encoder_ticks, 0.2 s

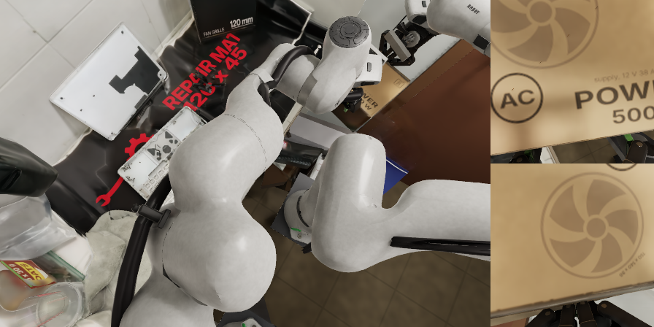R joints 14 -59 -98 -120 -48 111 -130, 28 -738 130, 23 16 -96, 93 -32 17, 1. L joints -40 61 -56 -81 45 131 10, 94 -558 122, -17 -27 -95, -94 34 7, 88. Camera 140 -72 811, 13 -23 -96, -87 -50 0
2210,1375,936,678,1502,3310,571,1,1587,2742,1406,1128,2564,3541,2164,88

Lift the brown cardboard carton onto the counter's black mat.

2231,1378,953,646,1530,3299,616,1,1607,2750,1392,1143,2556,3557,2196,88
